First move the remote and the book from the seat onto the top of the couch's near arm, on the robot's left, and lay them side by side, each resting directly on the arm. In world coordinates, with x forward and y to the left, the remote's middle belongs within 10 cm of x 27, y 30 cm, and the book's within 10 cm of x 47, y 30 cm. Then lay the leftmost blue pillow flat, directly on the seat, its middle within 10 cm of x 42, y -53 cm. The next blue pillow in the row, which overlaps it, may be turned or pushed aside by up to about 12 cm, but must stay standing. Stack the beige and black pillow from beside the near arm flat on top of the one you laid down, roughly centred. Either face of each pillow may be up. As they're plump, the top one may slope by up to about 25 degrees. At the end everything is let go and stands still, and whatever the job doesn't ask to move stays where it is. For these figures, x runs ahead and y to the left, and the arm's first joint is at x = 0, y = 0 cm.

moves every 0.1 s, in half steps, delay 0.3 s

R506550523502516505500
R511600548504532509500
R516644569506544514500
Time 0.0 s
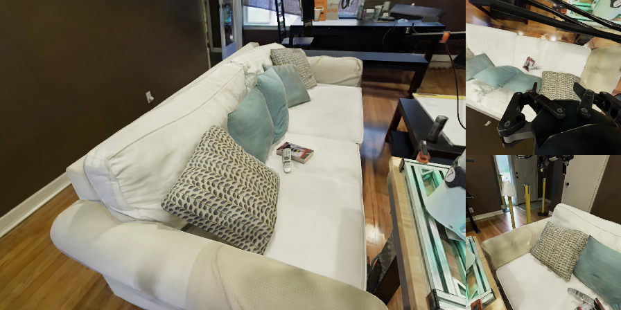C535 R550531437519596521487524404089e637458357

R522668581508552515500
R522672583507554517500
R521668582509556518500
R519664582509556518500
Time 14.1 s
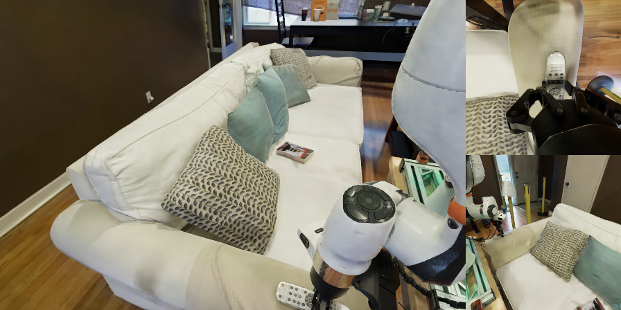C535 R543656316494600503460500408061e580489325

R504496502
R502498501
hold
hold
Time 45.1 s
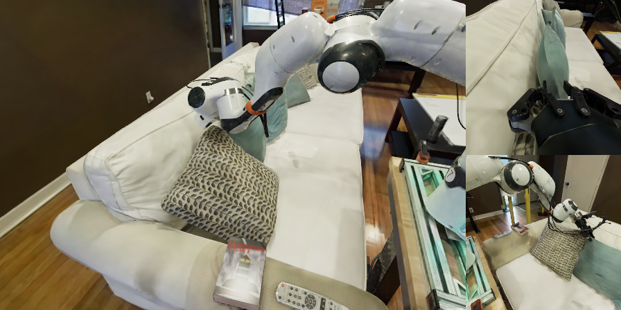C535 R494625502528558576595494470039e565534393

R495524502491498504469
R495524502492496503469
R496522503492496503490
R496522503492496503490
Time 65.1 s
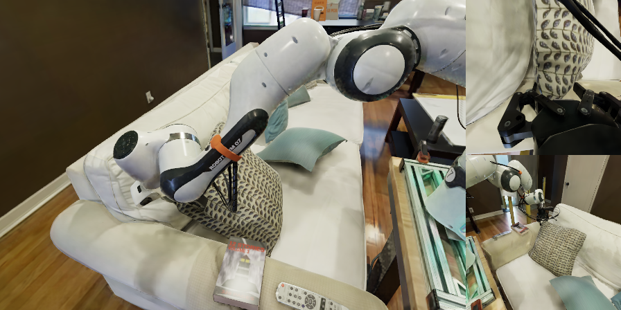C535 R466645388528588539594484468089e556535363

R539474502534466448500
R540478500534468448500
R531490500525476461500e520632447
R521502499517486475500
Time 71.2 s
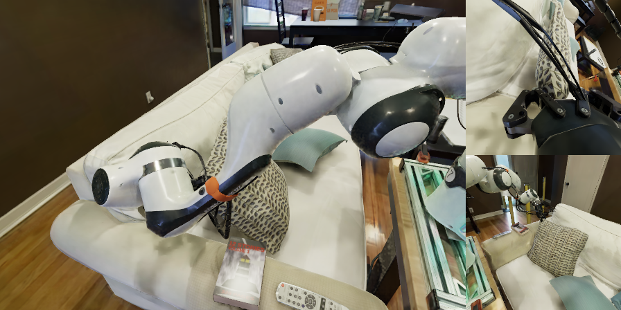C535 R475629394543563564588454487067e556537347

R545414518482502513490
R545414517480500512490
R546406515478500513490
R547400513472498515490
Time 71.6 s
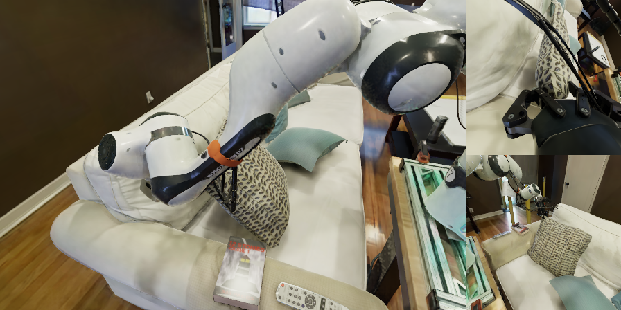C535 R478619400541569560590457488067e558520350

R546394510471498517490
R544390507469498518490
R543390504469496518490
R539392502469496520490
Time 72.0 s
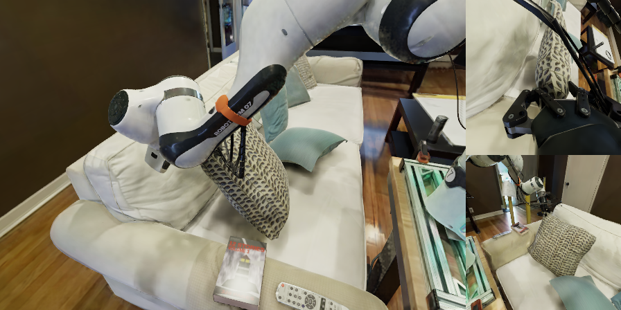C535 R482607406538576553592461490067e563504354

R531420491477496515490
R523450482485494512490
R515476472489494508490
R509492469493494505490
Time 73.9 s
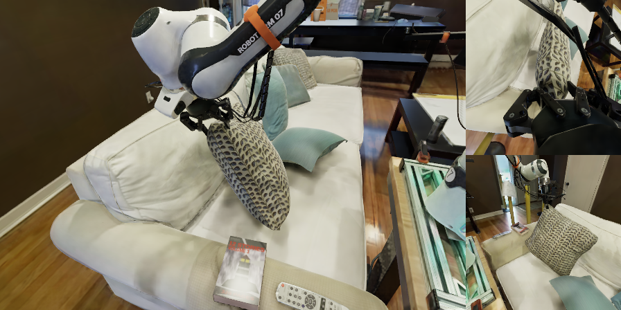C535 R488590408529587540595470496063e577485359

hold
R508484511496500503490
R516466522490502506490
R526448533485502508490
R534434540481504511490
R543426542478504513490
R550422543475502514490
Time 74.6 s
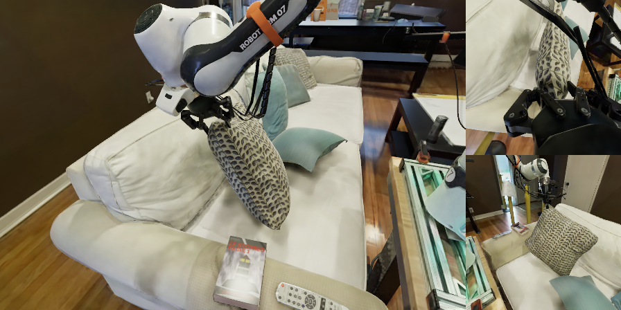C535 R489587410528588538596471496063e579482361

R558424545472502515490
R561426547472502515490
R565430549471502517490
R566436552471502517490
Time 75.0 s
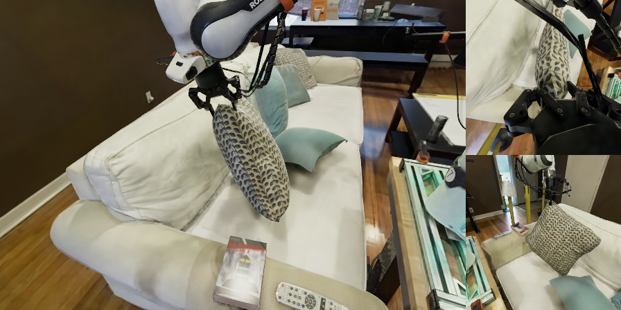C535 R494576418522593528597478497062e588475365

R567440554470502519490
R567444557470502519490
R566450561473502518490
R565456562473502518490
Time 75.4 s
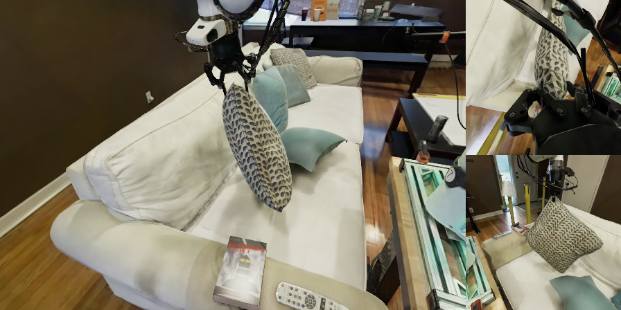C535 R504566426515598514599485497060e599469368

R565462562473502518490
R565468562472502515490
R568476564473502513460
R567484566472502510460
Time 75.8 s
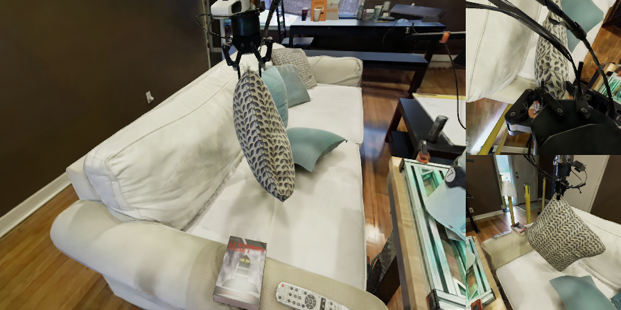C535 R514559437505600501600495496055e607466371

R500500500500500500460
R500500500500500500467
R484504483503498499476
R496506495501500498485
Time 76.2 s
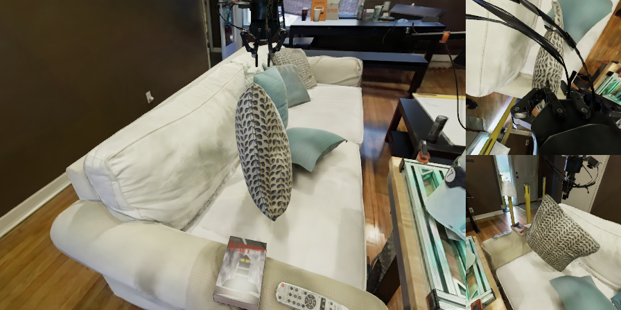C535 R524554447498600491600502494024e612464372

R504508506501504498494
R504510506
R504510506
R501510507
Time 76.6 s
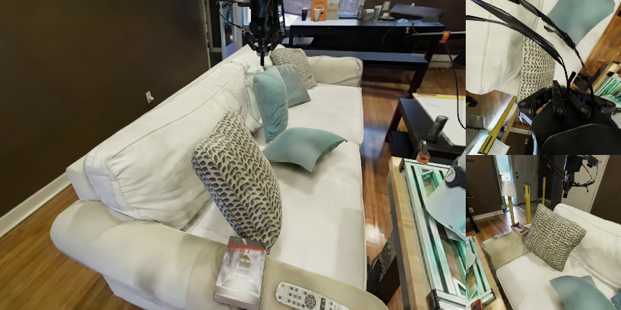C535 R521554444498600492600502496000e612464372

R501510507
R501510507
R501508507e494502504
R498504504501502498500e495502502
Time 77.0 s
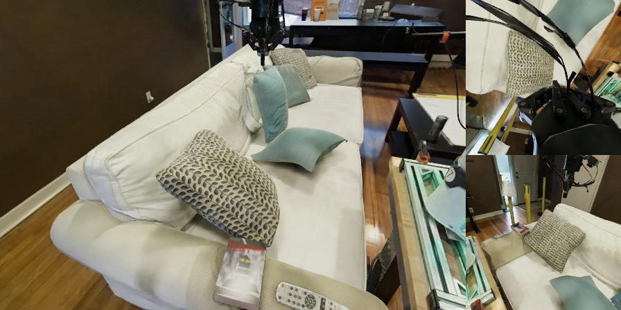C535 R522553444497600492600502496000e612464372

R498502504500500500500e496502503
R498502504e496502503
R499506502
R499508502
R499510502
R500510504
R500510504
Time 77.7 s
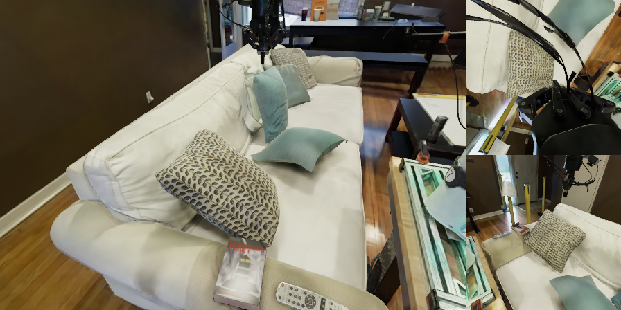C535 R521552444497600492600503497000e613464372

R500510504
R499508506
R499508506
R499508506
R499508506
R499508506
R497508505
R497508505
R495506504
R495506504
R495504504
R495502504
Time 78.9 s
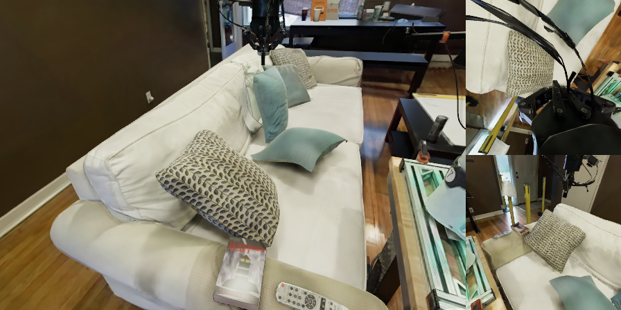C535 R522553444497600492600502496000e613464372

R495502504
R495502504
R495502504
R496500503
R496500503
R498498504
R498498504
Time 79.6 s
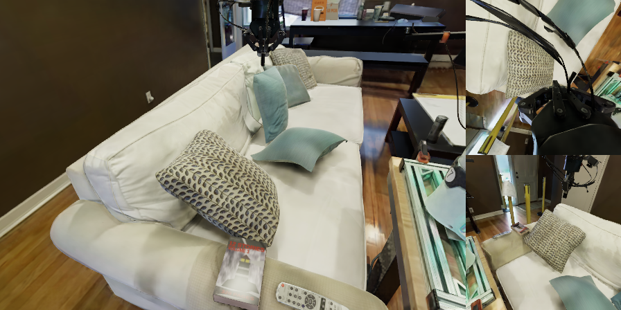C535 R522554444498600492600502496000e612464372

R498496504
R497496501
R471506456517490493525
R445516414534480486525
R424526371547472479537
R417530341555468476529
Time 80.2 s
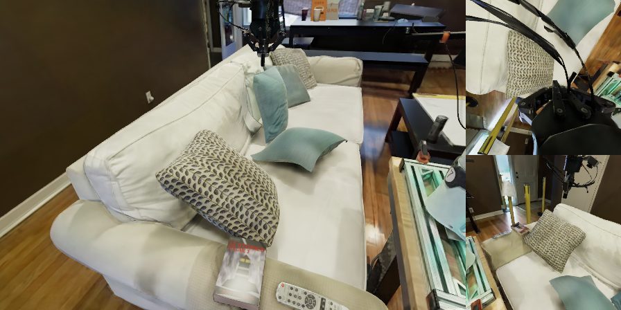C535 R521554444498600493600502497003e612464371

R421528338557468477536
R427524348557470480528
R427528362557470480535
R424532371558470478527
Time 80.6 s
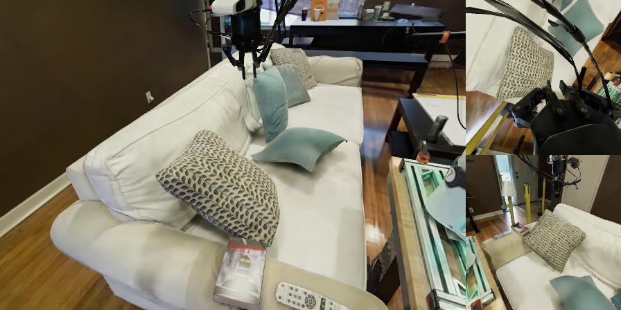C535 R507559423509598518598488514037e608464366

R421542378562470476535
R409544384565472475526
R396550391563472478518
R386554394560474479509
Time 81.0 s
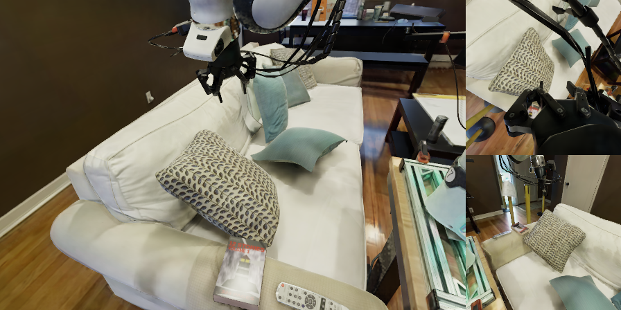C535 R496565400512588547592473528071e600467358

R378562404560476479500
R373566410559476481500
R367574414561476482500
R365576413563476483500
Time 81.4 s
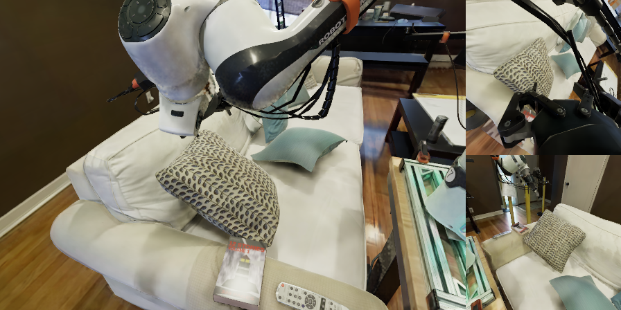C535 R483575381510570571582454534089e584479349

R369584426563474483500
R373590437563474483500
R397588468551480488500
R420582493539486493500
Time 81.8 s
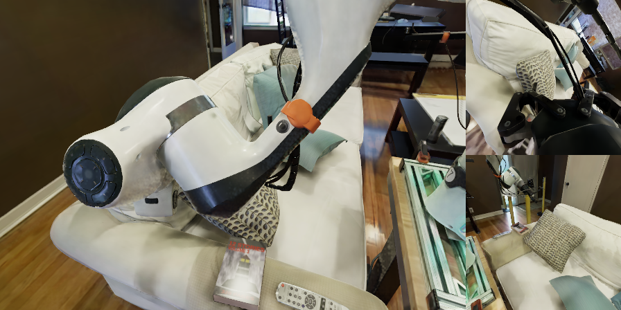C535 R467589368504549587571437532089e568502337

R442570517530490498500
R454558533526492498500
R466526523520494501500
R472500506514496503500
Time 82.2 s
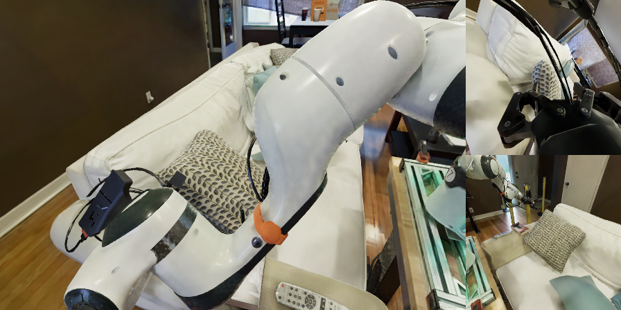C535 R456608366498532595563427526089e560529329

R476478494510496503500
R478466486509498505500
R482462486509498505500
R486466488510498503500
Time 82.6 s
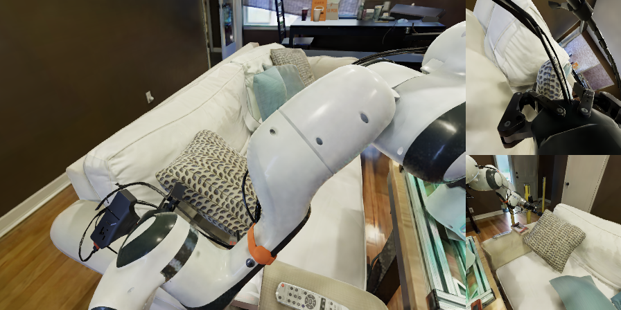C535 R455616370497527596562425523089e559540330

R491470491510498503500
R493470492511498501500
R493470492510498503500
R493470492510498503500
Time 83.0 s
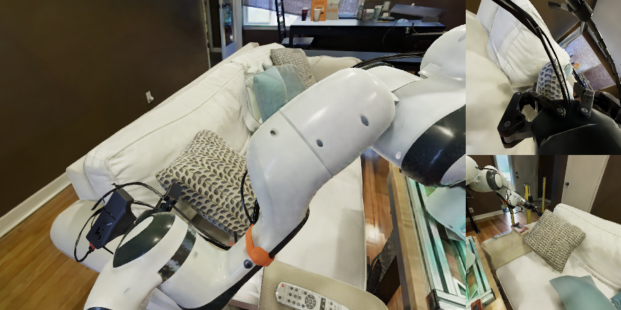C535 R453615369496527596562425524089e559542330

R493468492510498503500
R493468492510498503500
R493468492510498503500
R493468492510498503500
R493468492510498503500
R493472492508500502500
R496478491506500501500
R497488492
R498496495
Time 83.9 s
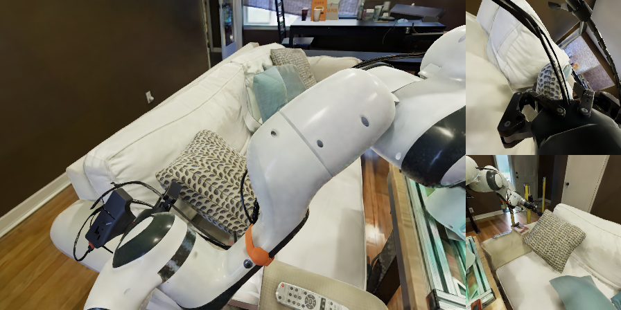C535 R453613370496525597563425522089e559542329

hold
hold
hold
R499498497
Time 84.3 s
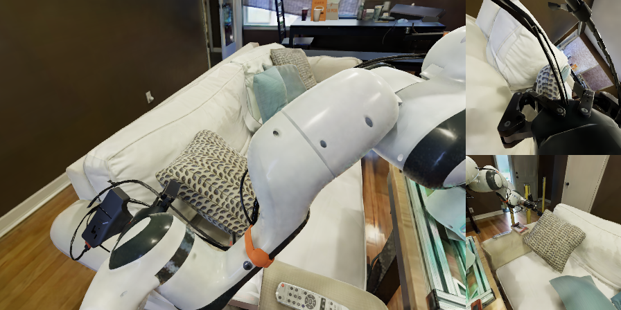C535 R452612369496524597563425522089e559542329

hold
hold
hold
hold
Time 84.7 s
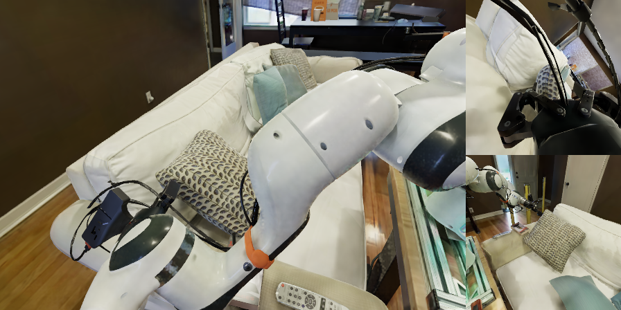C535 R452612369496524597563425521089e559542329

hold
hold
R498506521
R495512545
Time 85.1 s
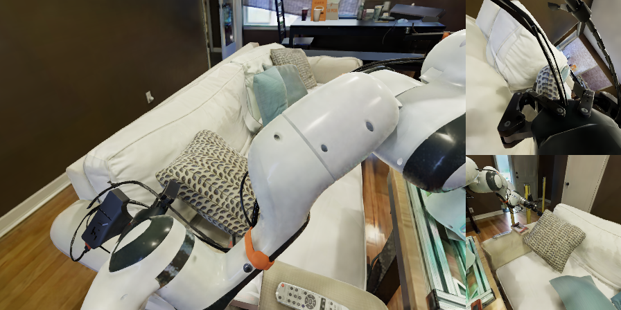C535 R452612369496523597563425521089e559543329

R493518566
R490524580
R489526579
R490526571496496500500
R491524556496496500500
R495522545495496502500
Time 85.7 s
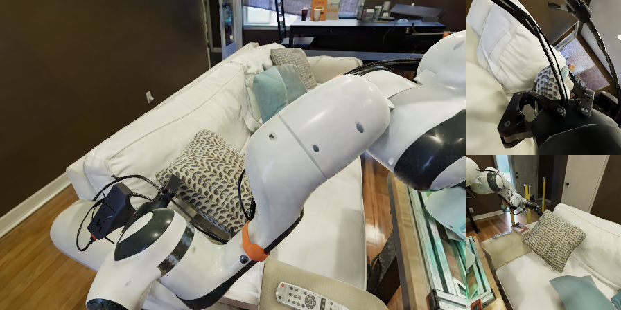C535 R452613378497521598563424518089e558544332

R496520538495496502500
R496520538495496502500
R497520541495496502500
R498520544494498504500
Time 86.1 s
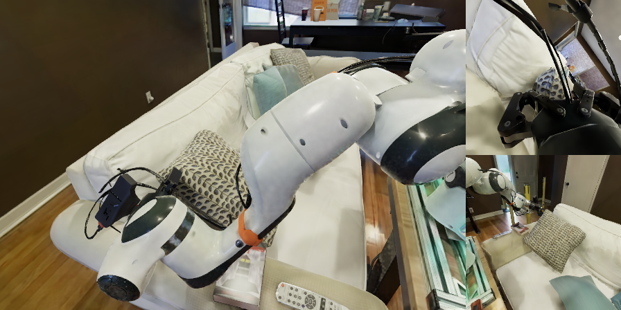C535 R451614385497521598562424518089e557544335

R499518533492498503500
R500516522494498504500
R509506514493502505500
R518496509491504509500
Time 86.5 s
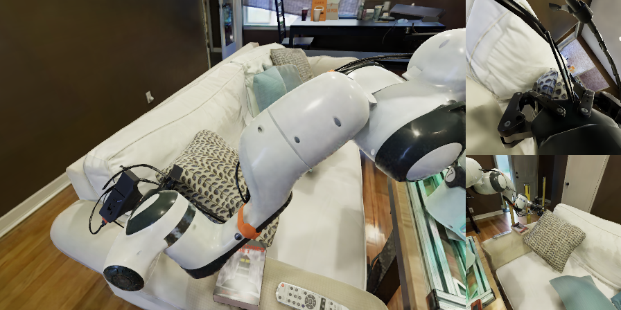C535 R450616390497521598562424518089e557544337

R529488510486514513500
R539480511481524515500
R551476510473534518500
R560470510467544517500
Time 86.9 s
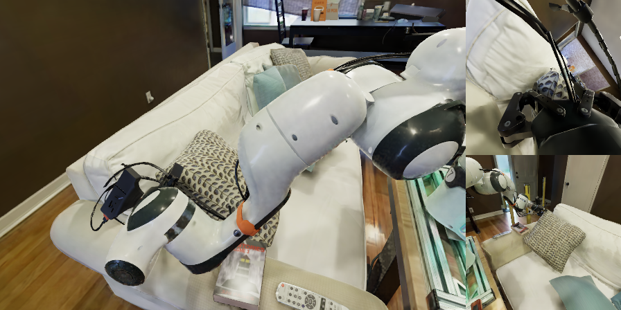C535 R450615392497521598563425518089e557543338

R564470510464548518500
R564470510461550518500
R563474510461550518500
R562476507460550520500
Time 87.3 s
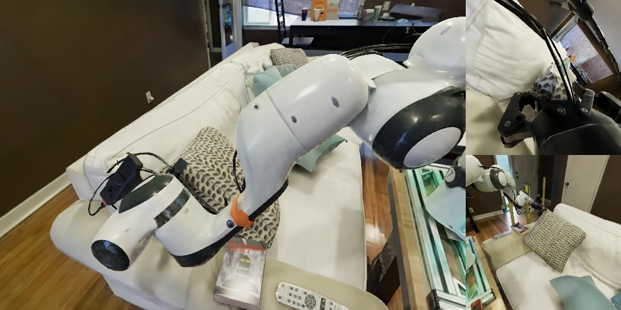C535 R456611392510531594570431515089e556539339

R563478503460550520500
R564478502459550519500
R566478498460548518500
R569478497460546518500
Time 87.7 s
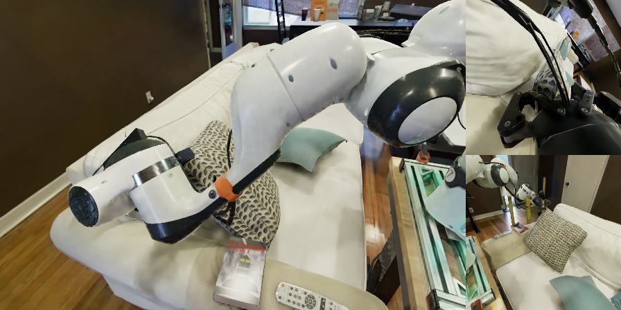C535 R462607393526548584578439511089e556533344

R573478494460546518500
R577476490458546517500
R565482491469534511500
R551490492480524508500
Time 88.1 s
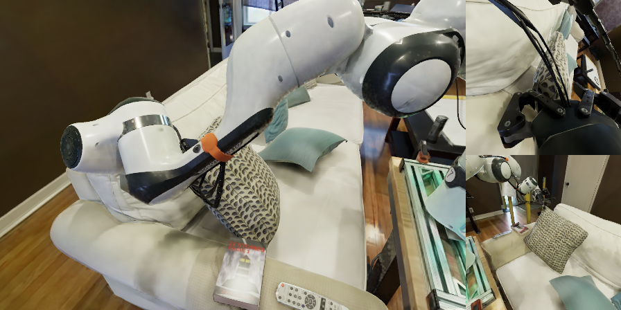C535 R468604394537565567584447505089e557525350

R539498491490514506500
R530506486495510506500
R525508486495508504500
R522508487495508504500
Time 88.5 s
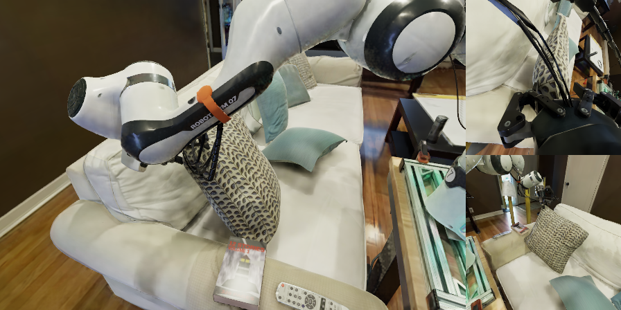C535 R473601395542573554586450501089e558517355

R522508487495508504500
R522508487495508504500
R522508487495506504500
R522506489495506504500
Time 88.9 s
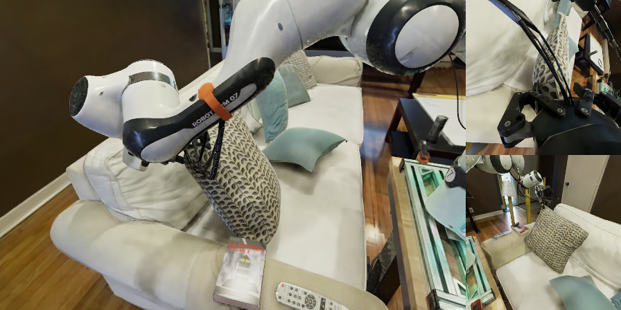C535 R473601395542573554587450500089e559516355

R522506489495506504500
R522506489495506504500
R520506488495508504500
R520504488495508504500
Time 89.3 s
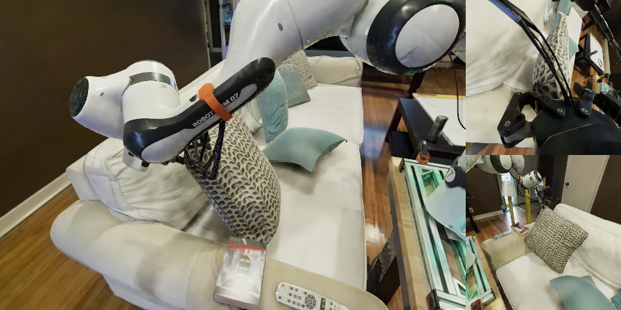C535 R473601394542573554587450501089e559516355

R520504488495508504500
R520504488495508504500
R520504488495508504500
R520504488495508504500
R519506489495506502500
R520506492
R518510496
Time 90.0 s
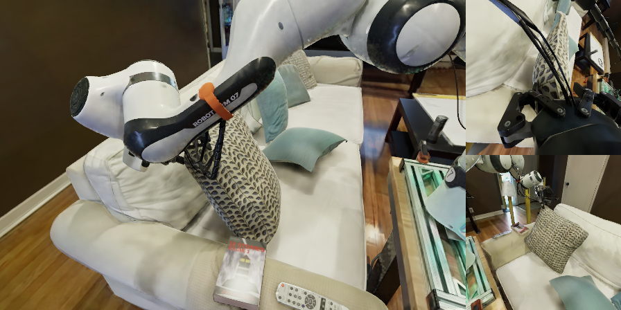C535 R473601394542574553587451499089e559515356

R517514497
R514518498
R514518498
R514518498
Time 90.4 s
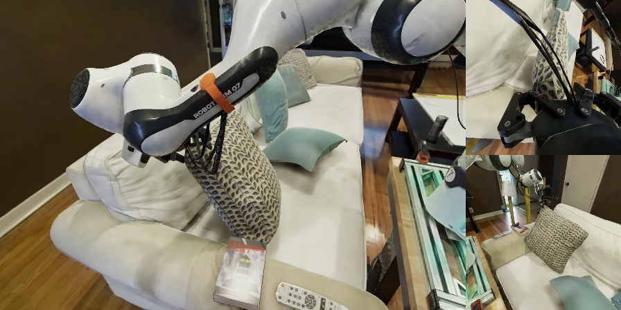C535 R474600393541575551588453498089e560513356

R514518498
R514518498
R513520500501502498500
R511522501503504499500
R509522505503506499500
R506522505504508500500
R503524508505510498500
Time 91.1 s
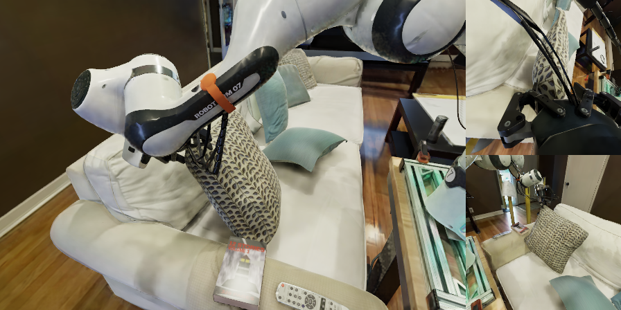C535 R474601393541575551588453498089e560512356

R502526510505510498500
R501526512505508498500
R501522512505506496500
R502520510505504496500
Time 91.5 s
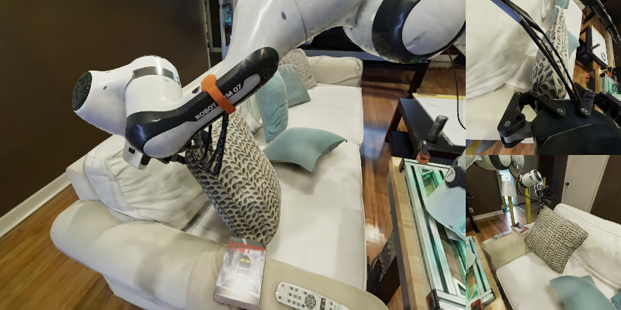C535 R474601393541575551589455494089e560513356

R502518510503504495500
R502516510503504495500
R502516510503504495500
R502516510503502495500
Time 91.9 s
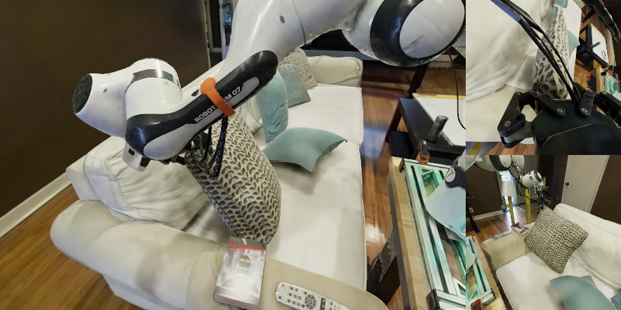C535 R474602393542575551589455493089e559514356

R503514511503502495500
R503514511503502495500
R503514511503502495500
R503514511503502495500
R503514511503502495500
R504514509503502495500
R502510505
R503504504
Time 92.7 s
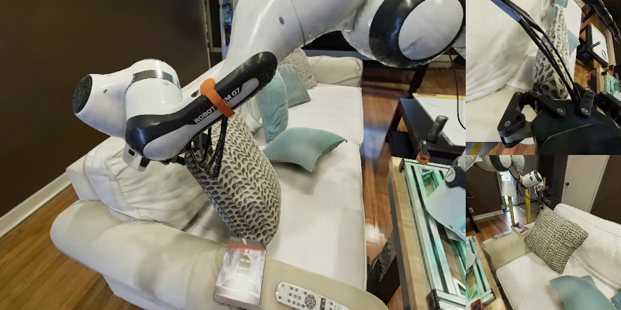C535 R474603393542575551589455493089e559514356

R503504504
R503504504
R503504504
R503504504502500496460
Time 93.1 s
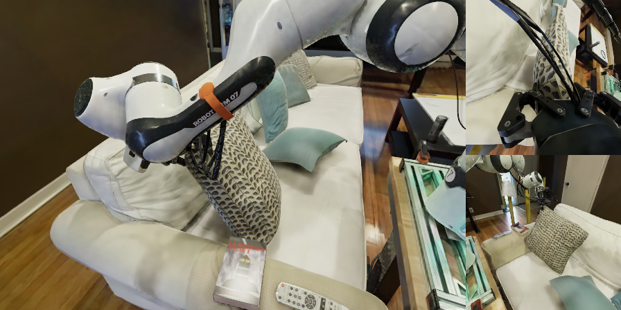C535 R474604394542575551589455492089e559515356

R503504504502500496460
R504504505502500496460
R504502505502500496460
R504502505502500496460
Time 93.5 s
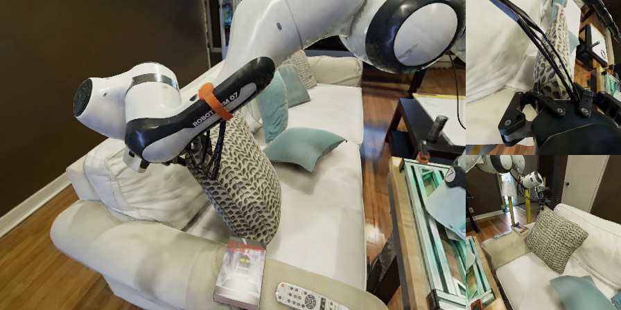C535 R474604393543575551589455492081e559516356

R504502505502500496460
R503500504502500496460
R503500504
R503500504
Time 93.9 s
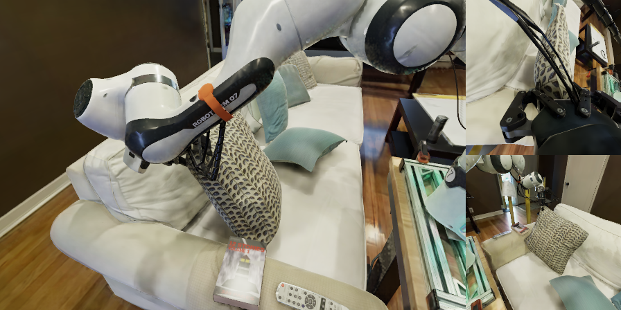C535 R474604393543575551589455492079e558516356

R503500504
R503498504
R503498504
R503496504
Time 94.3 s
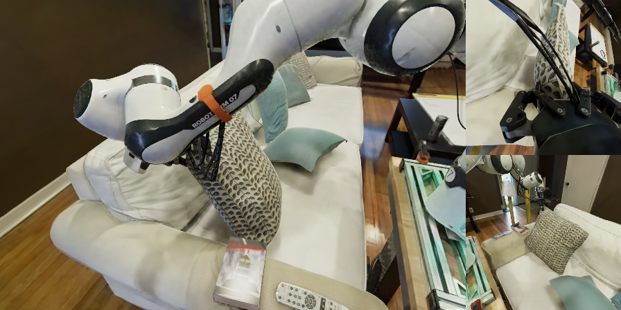C535 R474604394543575551589455492078e558517356

R503496504
R501494503
R500492500
R498490499
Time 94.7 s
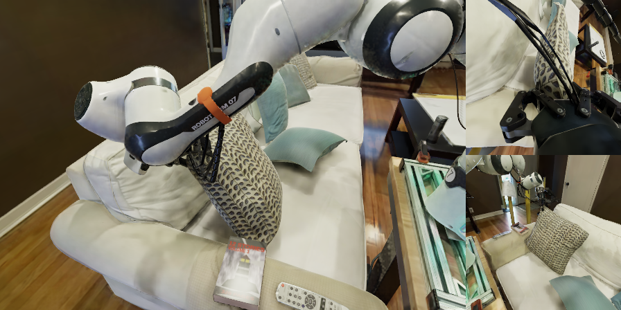C535 R475605394544574551588454491078e558518356

R497490496
R497490496
R497488496
R497488496
